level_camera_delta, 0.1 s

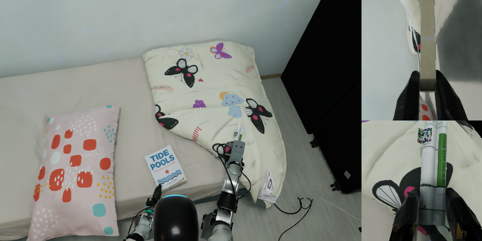R 242 1086 456, 20 52 83, 97 0 -24, 27. L -102 1172 308, 29 14 95, -3 99 -14, 15. Camera 1248, 0 87 49, 100 0 0

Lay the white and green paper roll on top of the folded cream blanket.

R502491504503500499490 L512497499501504499485
